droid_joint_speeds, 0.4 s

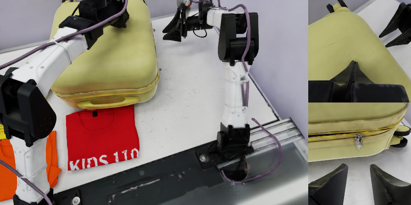R joints -14 137 107 -27 -82 -56, 531 -265 105, 31 94 -11, 95 -31 -3, 35. L joints -38 127 121 -11 5 1, 506 -104 254, 70 -65 -30, -68 -73 0, 0. Camera -117 -8 719, 47 -15 -87, -31 -95 -1

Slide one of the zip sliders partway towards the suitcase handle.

[0.07, -0.05, -0.15, 0.46, 0.04, 0.36, 0.63, 0.00, -0.04, -0.12, 0.07, 0.00, 0.00, 1.00]
